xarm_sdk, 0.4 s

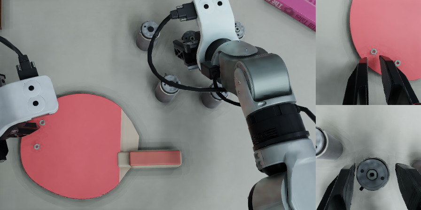R 421 -189 34, 55 15 -82, 25 -97 -1, 47. L 301 49 33, 12 -48 -87, -97 -24 0, 13. Camera 147 -3 733, 24 -17 -96, -6 -98 16
right.set_servo_cartesian([421.1, -188.5, 33.8, -179.0, -34.6, 13.7])
right.set_gripper_position(490)
left.set_servo_cartesian([301.2, 49.1, 33.0, 179.7, -29.9, -75.8])
left.set_gripper_position(138)

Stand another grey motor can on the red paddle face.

right.set_servo_cartesian([402.2, -192.6, 63.9, -179.0, -34.8, 13.8])
right.set_gripper_position(498)
left.set_servo_cartesian([301.4, 49.0, 33.1, 179.7, -29.9, -75.8])
left.set_gripper_position(137)
